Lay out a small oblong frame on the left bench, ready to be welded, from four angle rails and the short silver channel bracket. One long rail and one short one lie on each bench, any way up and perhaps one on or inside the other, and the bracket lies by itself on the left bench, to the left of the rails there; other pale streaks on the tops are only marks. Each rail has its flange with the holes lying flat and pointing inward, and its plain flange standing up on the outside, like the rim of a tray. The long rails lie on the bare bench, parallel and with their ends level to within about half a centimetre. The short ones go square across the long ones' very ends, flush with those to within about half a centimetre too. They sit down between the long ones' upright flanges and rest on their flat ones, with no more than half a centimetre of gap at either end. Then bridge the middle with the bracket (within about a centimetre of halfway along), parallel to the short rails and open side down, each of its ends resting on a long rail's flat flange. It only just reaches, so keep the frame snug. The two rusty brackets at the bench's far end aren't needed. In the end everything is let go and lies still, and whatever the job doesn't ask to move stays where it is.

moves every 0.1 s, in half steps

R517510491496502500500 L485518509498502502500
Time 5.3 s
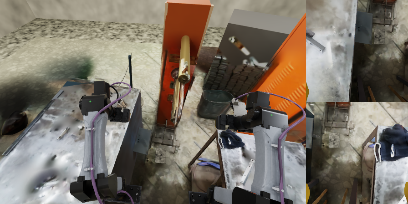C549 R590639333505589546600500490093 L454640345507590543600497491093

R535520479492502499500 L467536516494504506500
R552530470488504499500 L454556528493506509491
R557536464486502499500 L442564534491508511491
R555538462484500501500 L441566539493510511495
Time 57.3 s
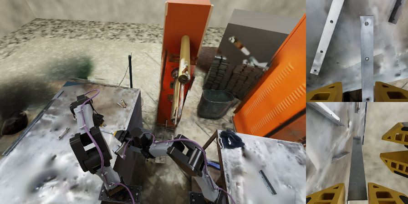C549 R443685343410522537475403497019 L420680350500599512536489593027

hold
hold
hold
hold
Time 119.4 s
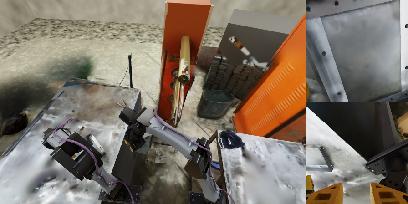C549 R471667317467594487564512424023 L398700325511597521579478557092

L487496487505456508500
L484506495505468510500
L480508501507480512500
L476504506507488516500
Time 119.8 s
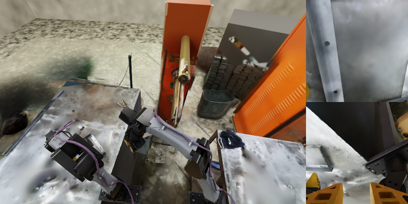C549 R471667317467594487564512424023 L398703324510597521571478567092

L476504506507492514500
L480504503507492512500
L484504503505494510500
L490508501505494508500
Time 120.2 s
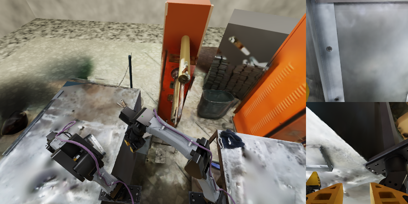C549 R471667317467594487564512424023 L398705324507597523570479568092

L490510501502494506500
L490506501502496506500
L488502501502496506500
L488500501502496506500
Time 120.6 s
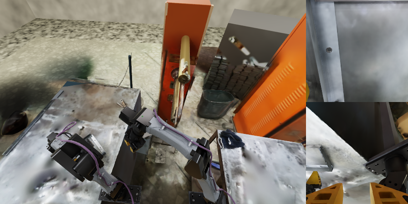C549 R471667317467594487564512424023 L398706324507597523570479568092

L490500501502496506500
L492500501502496506500
L492500501502496506500
L492498501
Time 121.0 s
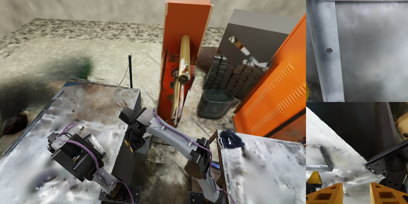C549 R471667317467594487564512424023 L398707324506597523570479569092

L490496501
L492494501
L496494500
L498494500
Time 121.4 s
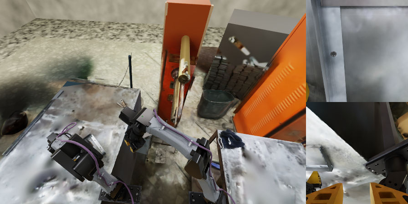C549 R471667317467594487564512424023 L397707324505597524569480569092

L500494500
L500494500
L500494500
L500494500
L500494500
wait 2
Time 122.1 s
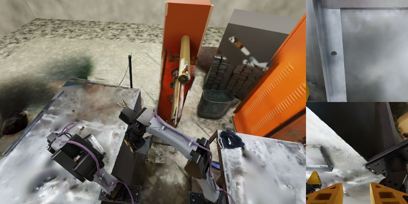C549 R471667317467594487564512424023 L396706324504597524569480569092

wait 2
L509502507
L513500513
L519500519
L518500521
L518500525
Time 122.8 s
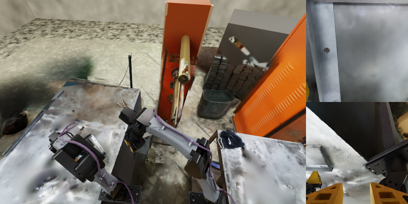C549 R471667317467594487564512424023 L399706325504597524568480570092

L516500523
L514500523
L514498523
L512498521
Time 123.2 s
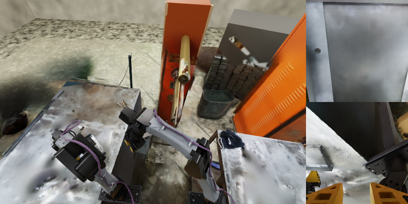C549 R471667317467594487564512424023 L400706326504597523568481570092

L509500517
L507500514
L507500514
L507500514
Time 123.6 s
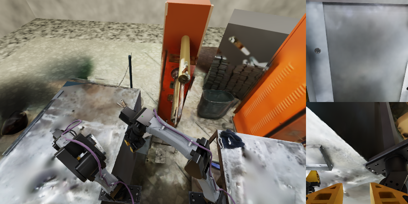C549 R471667317467594487564512424023 L400706327504597523568481571092

L507500514
L505500512
L505500508
L502500506
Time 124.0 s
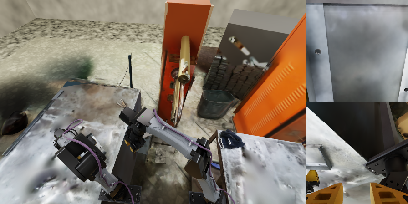C549 R471667317467594487564512424023 L401706328503597523569481570092

L502500504
L502498504
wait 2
L496490496
L489482491
L481452493502506500500
L474420500504510502500
L453422512507524510500
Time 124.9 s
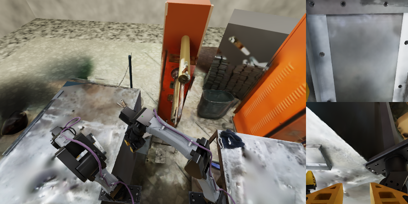C549 R471667317467594487564512424023 L398700330502597525571481568092

L437444515507536514500
L435474513505546514488
L431496513501552512488
L429510515501554512460
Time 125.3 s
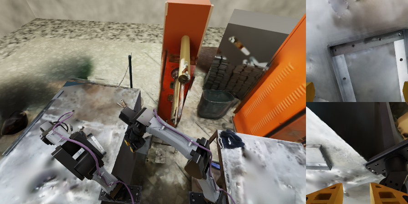C549 R471667317467594487564512424023 L387693335497595531585486551073

L427510517501556514466
L425506520503558516480
L421504520505558516500
L421506520505558516500
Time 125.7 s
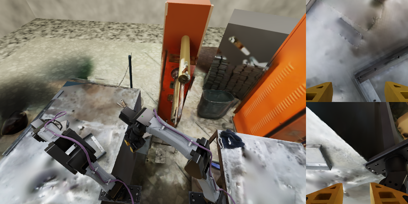C549 R471667317467594487564512424023 L375692340495593536596495527046

L423510518503556514500
L427512517503556514500
L429512517503558514500
L435514515503554512500
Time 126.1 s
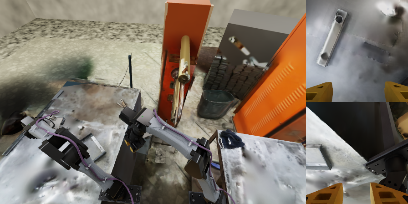C549 R471667317467594487564512424023 L362690346494591541600506501046

L444516508503548510500
L458520503502542506500
L477524494500530498500
L479526494498524496500
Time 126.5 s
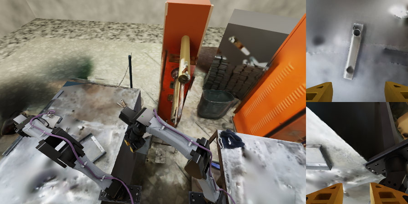C549 R471667317467594487564512424023 L355689350495589545597514483046

L481526491498522496500
L479528492498520496500
L481530489498516494500
L483530487498514494500
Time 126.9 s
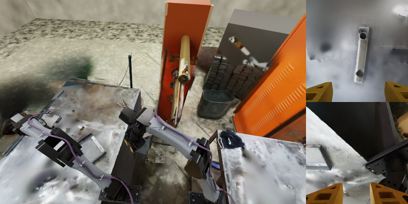C549 R471667317467594487564512424023 L352689351496589546595518474046

L483530487498514494500
L483530487498514494500
L485530487498512494500
L491532485497508490500
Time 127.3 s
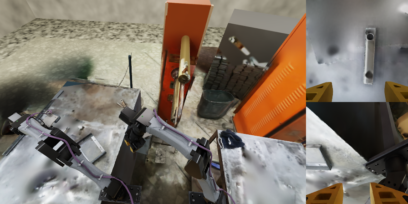C549 R471667317467594487564512424023 L350688353496588547593521469046

L499534482495504488500
L499534480495502488500
L499534480495502488500
L497532480497500490500
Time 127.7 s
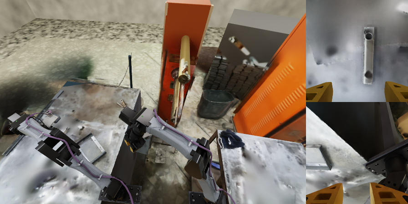C549 R471667317467594487564512424023 L349689352498589546592519467046

L499530482497500490500
L501520488498500494500
L504510496
L504502504
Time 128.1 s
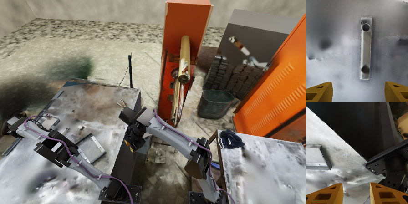C549 R471667317467594487564512424023 L349692350501589545593516467046

L504500504
L502500504
hold
L509516511500502500500
L513532519500504500500
L516548525500506502500
L513546535502506506500
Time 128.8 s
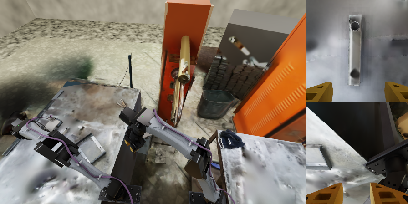C549 R471667317467594487564512424023 L352698350505590543593511466046

L503528536505506510500
L493518537507504512500
L484516531507500514500
L486522527505500510500
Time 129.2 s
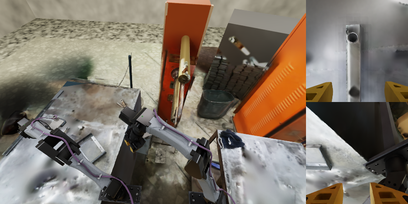C549 R471667317467594487564512424023 L353702353504589545592514464046

L492526525502500506500
L492522523502498506500
L494522521
L493516519
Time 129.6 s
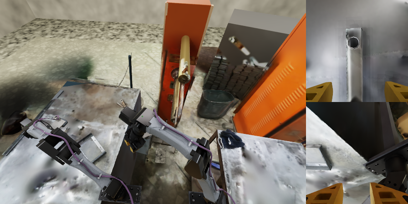C549 R471667317467594487564512424023 L353705355503589545592515463046

L497520516
L497522516500498502500
L499524514
L499520514
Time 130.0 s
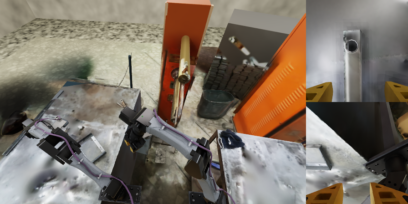C549 R471667317467594487564512424023 L353707356504589545592515463046

L497512512
L495508512
L497508510
L497508510
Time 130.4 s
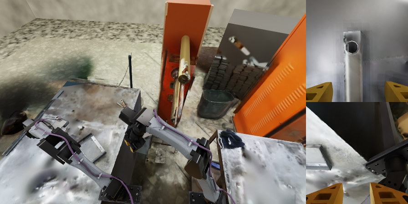C549 R471667317467594487564512424023 L353707356504589545591515463046

L497508510
L499506508
L498506504500498500460
L498504500498498500460
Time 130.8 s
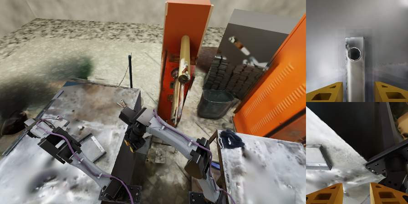C549 R471667317467594487564512424023 L353708358503589546592516463022

L496502496498498500475
L496502496498498500482
L496502496498498500482
L498502496498500500482
L498502496
L498502496
L498502496
L496502496
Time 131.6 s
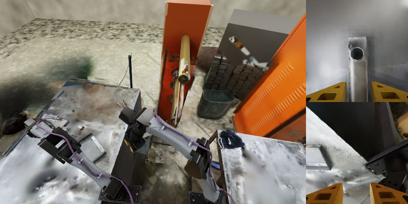C549 R471667317467594487564512424023 L353708358503589546592516464018

L498502496
hold
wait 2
L502480496
L504458496
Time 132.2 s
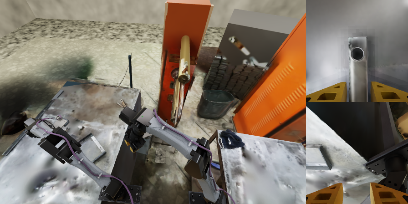C549 R471667317467594487564512424023 L352708358502589546592516464018

L521430484
L536406475
L559402463498508502490
L575390458496516506490
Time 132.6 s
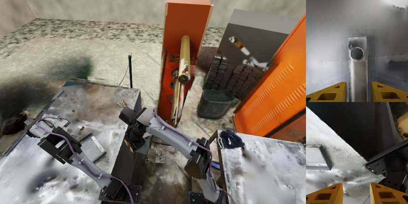C549 R471667317467594487564512424023 L358705354506591541592511462018

L569392463499520510490
L573406462497526510490
L581424460495528508490
L587438459492530505490
